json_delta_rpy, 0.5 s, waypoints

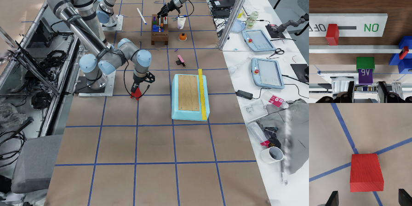R 310 -495 121, -24 9 -97, -36 -93 0, 88. L 477 241 158, -79 3 -62, -3 -100 0, 39. Camera 434 -1117 997, 0 49 -87, 100 -1 -1

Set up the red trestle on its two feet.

{"right": {"position": {"x": 0.1, "y": -0.3, "z": 0.1}, "rotation": {"roll": 0.0, "pitch": 0.1, "yaw": -0.1}}, "left": {"position": {"x": 13.2, "y": -0.1, "z": 10.4}, "rotation": {"roll": -0.1, "pitch": 0.2, "yaw": 0.1}, "grip": 0.44}}
